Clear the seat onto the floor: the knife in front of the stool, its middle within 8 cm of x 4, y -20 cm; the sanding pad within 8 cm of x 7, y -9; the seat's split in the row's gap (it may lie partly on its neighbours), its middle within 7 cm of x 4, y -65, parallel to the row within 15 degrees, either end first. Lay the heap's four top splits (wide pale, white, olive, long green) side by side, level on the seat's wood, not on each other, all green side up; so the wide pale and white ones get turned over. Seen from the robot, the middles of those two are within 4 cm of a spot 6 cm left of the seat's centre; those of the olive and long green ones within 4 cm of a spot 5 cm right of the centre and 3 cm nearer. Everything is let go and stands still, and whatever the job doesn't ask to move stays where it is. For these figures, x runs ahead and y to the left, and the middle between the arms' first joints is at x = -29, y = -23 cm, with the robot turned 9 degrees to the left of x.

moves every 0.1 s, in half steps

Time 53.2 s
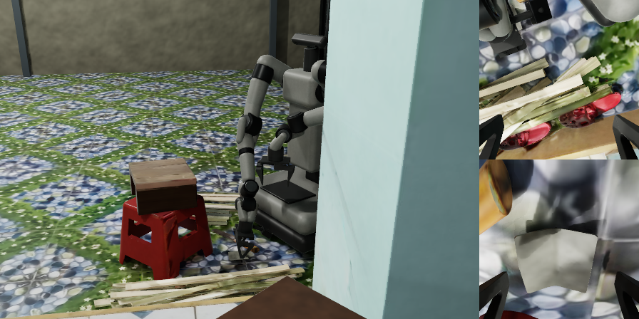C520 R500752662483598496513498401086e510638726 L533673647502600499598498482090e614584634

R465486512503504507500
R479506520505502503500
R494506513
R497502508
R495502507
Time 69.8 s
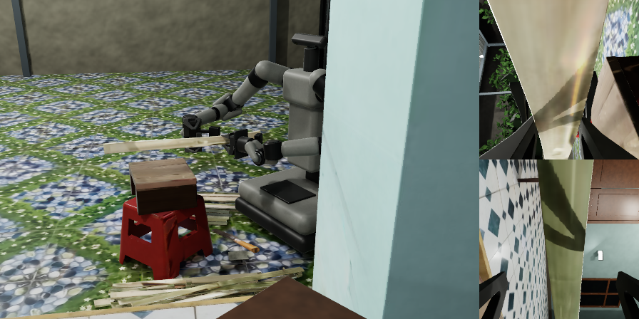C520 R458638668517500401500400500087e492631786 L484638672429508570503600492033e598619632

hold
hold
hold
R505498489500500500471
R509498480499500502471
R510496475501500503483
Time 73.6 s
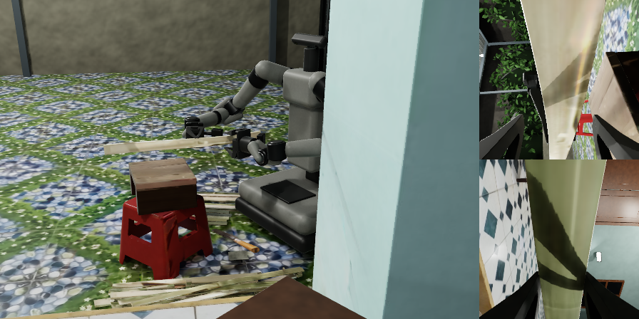C520 R461637661517501401503400500034e492635781 L487636668429508570503600492056e601620633

L511506498
L508504496e510518507
L506502499e507522507
L502508504
L503510509
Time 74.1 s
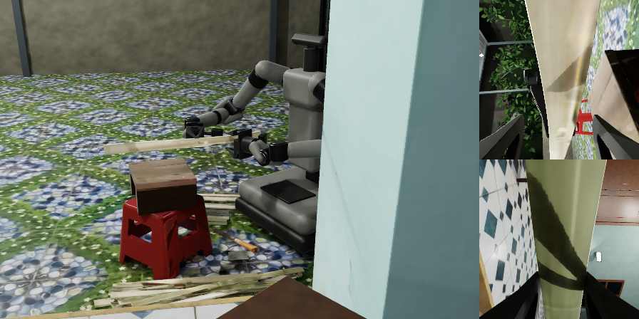C520 R461637661517501401503400500034e492635781 L488636666429508570503600491056e603622633

L503506507
L503506507
L501506506
L501504503
hold
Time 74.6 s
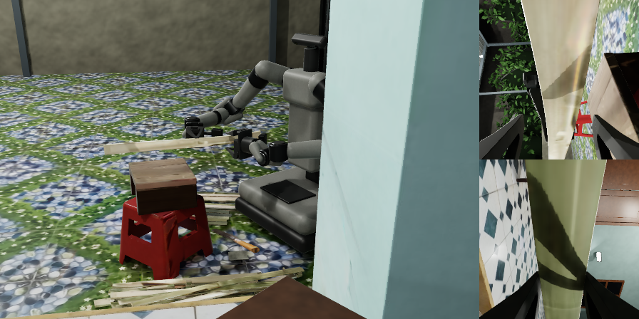C520 R461637661517501401503400500034e492634781 L488637667429508570503600492056e603622633

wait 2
R494504501514500505490
R486508503527500511490
R478504504533502515490
R475502505533502515490
R481506504534500514490
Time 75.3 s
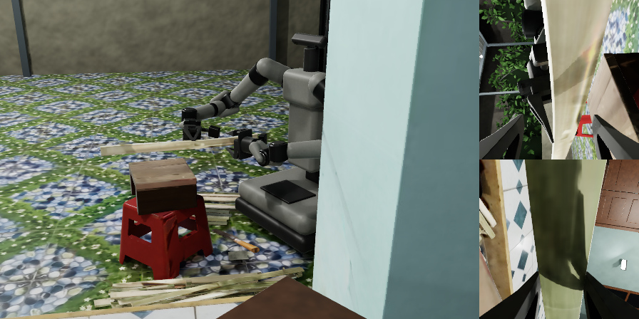C520 R457640661515525404512404476034e488626782 L488637667430508570504600492056e603622633

R481510504534500514490
R477512506534502514490
R477512506534502514490
R477514506534502514490
R475514505533502515490
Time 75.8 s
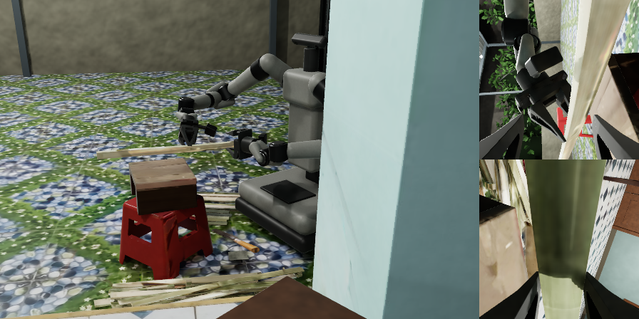C520 R453644663509555417523418448034e484617780 L488637668430508570504600492056e603622633

R476512503533500515490
R480512501534500514490
R484512499533500513490
R484512499531500514490
R484514499531498514490
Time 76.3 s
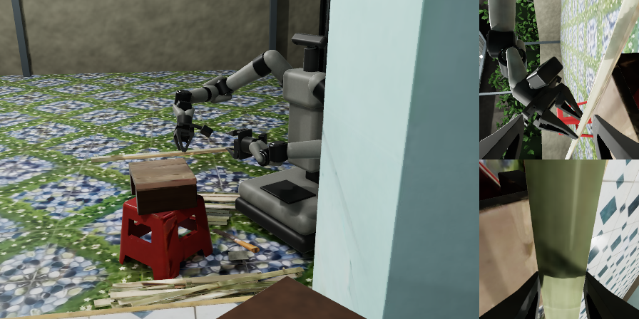C520 R447649664500578437530440426034e482609774 L488637668430508570504600492056e603622633

R483516500533498515490
R483516500533500515490
R484516499534498514490
R482518498534498514490
R481518499533500515490
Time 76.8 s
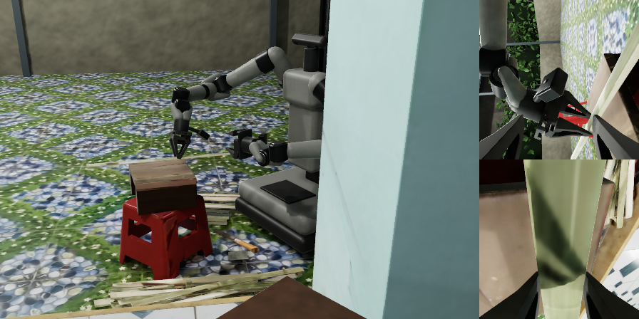C520 R442655666490593464535469412034e480604763 L488637668430508570504600492056e603622633

R484518499531498514490
R484520499533498515490
R481520499533498515490
R488520497533498515490
R493510495520498509490
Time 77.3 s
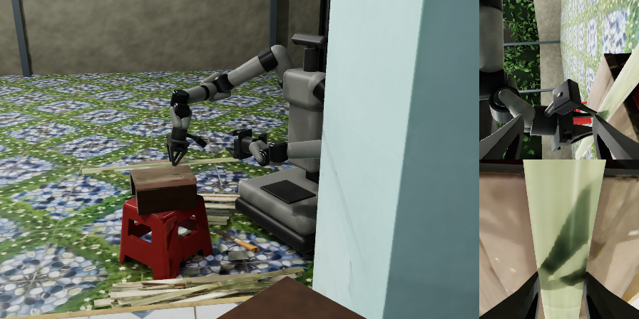C520 R438661666479597490537499407034e481602751 L488637668430508570504600492056e603622633

R502510494508498503490
R498516499
R496520502
R499520502
R503516499
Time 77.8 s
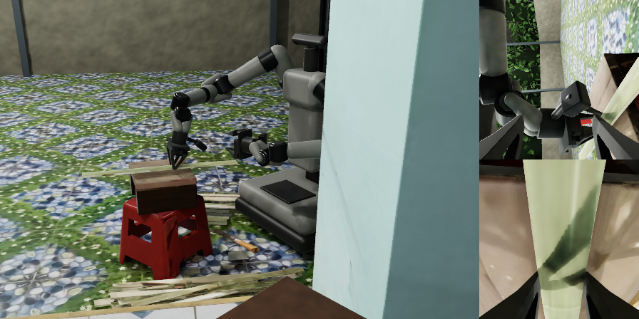C520 R437664666477597493538502407034e482603748 L488637668430508570504600492056e603622633

R501514498
R501512498
R501514498
R501512498
R501510498
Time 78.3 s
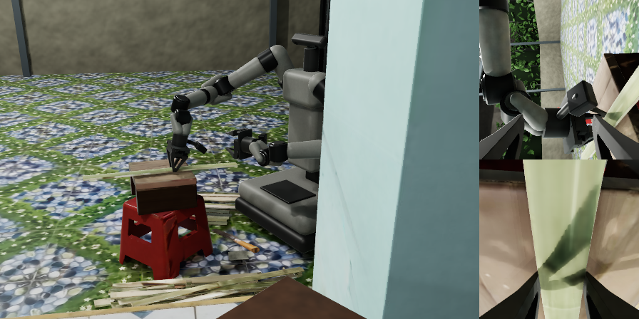C520 R437666666477597493538502407034e482604748 L488637668430508570504600492056e603622633

R501506498
hold
hold
hold
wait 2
R500476500498500499515
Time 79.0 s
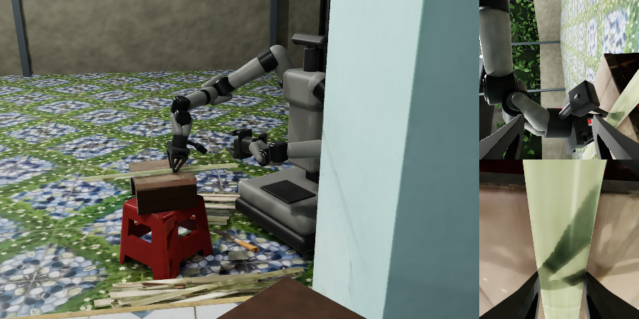C520 R438667666478597492538501407034e482604748 L488637668430508570504600492056e603622633

R500450500498500499515
R496454502499500502514
R492474504
R496500509
R497506512
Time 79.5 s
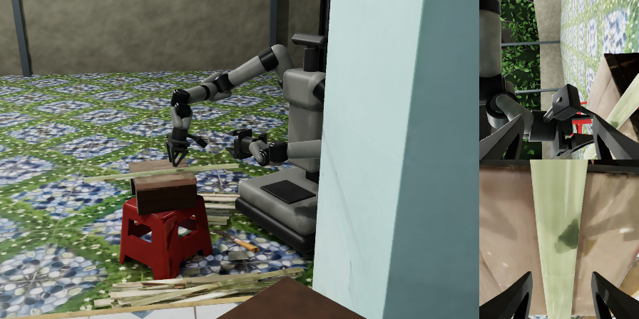C520 R438660665477597490538500408047e482601748 L488637668430508570504600492056e603622633

R498506511
R498504511
R500504507
hold
hold
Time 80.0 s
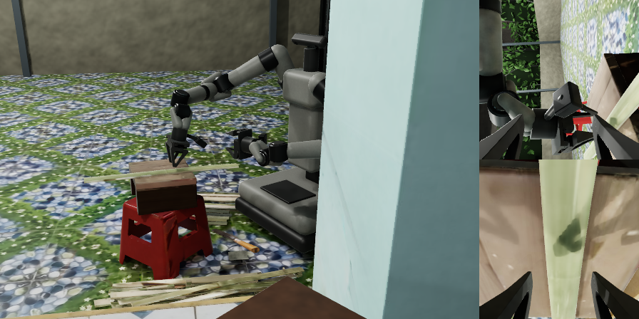C520 R437660666477597491538500407047e481601750 L488637668430508570504600492056e603622633

hold
R497498505e499498502
R485496521496500499500e498492518
R471488543491500499500e493484542
R457480567487500498500e492474565
R447466585481500499500e494462580
R450458601479498498500e501454595
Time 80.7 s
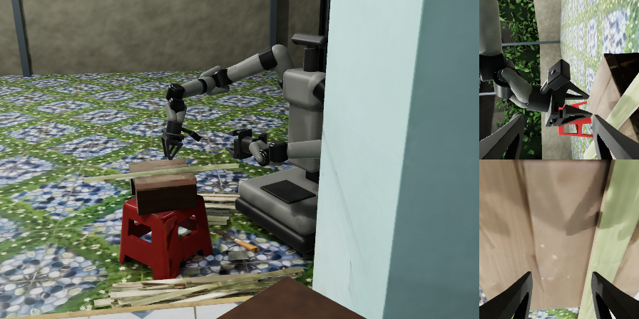C520 R430657679480596480539489409047e481596763 L488637668430508570504600492056e603622633

R456450618478500497500e509446603
R467442626476500496500e520440608
R481432630477500494500e530436608
R492426628477502494500e540434600
R505424620476502493500e549436594
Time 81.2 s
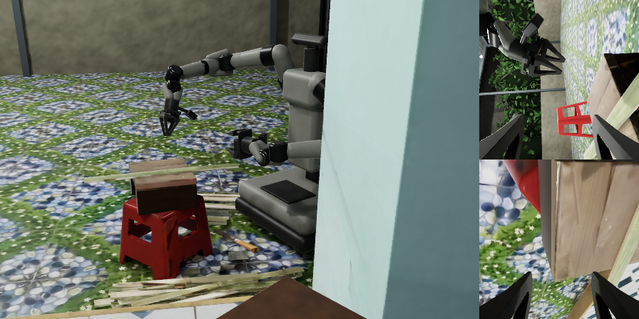C520 R427643709486591461538468413047e487582787 L488637668430508570504600492056e603622633

R516426611477502491500e555440583
R521432597481504492500e555446569
R523440576483504493500e550454554
R522450554485502497500e541466540
R515468532491502499500e527478524
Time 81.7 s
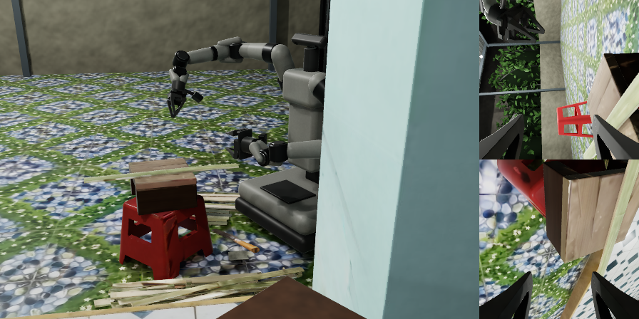C520 R432629728490585448534454418047e498572802 L488637668430508570504600492056e603622633

R507484512e510490510
R503494499
R503494495
R503494495
R501494496
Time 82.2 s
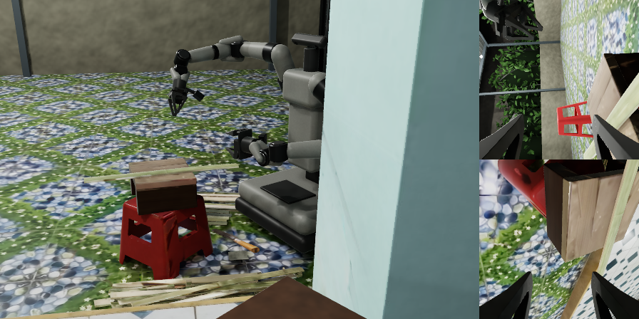C520 R432629729490585448533453418047e499570803 L488637668430508570504600492056e603623633

R499494497
R499496497
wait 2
L497512498498498499500e499502502
L487548487491492492500e494502501
L477598470484486482500e484504501
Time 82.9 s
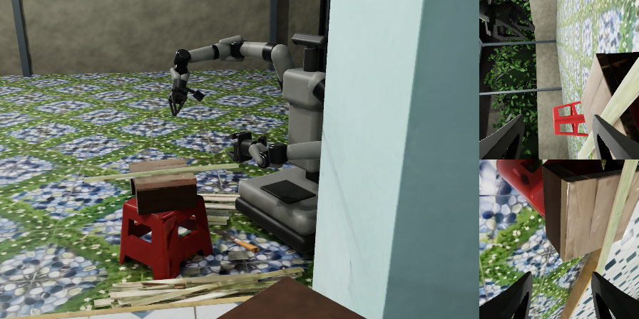C520 R433629729490584447533453418047e499570803 L487643667429513569508599489056e601623634

L474648453473480472500e477504501
L481684446462480464500e469502503
L502710441453484458500e463500504
L526724430444488454500e459498503
L554724418434494455500e458496505
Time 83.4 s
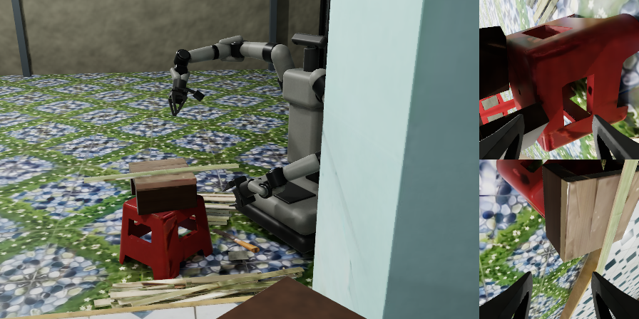C520 R433629729490584447533453418047e499570803 L490696653435561545544578456056e594623635

L577708405428500456500e458494505
L594678390424508458500e457490507
L599640376424516463500e458488505
L589596367427522469500e459486506
L573560368434524476500e465486505
